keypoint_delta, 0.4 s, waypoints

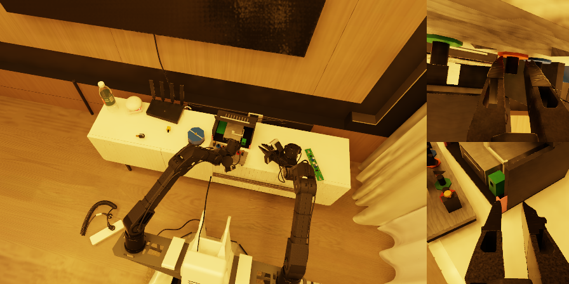R 257 1220 687, -61 32 73, 77 1 64, 15. L 60 1277 716, -6 66 75, -98 11 -17, 15. Camera 1320, 1 86 51, 100 -1 0

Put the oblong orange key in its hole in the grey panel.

R500500500504500503497500497 L501495499504498502495498501
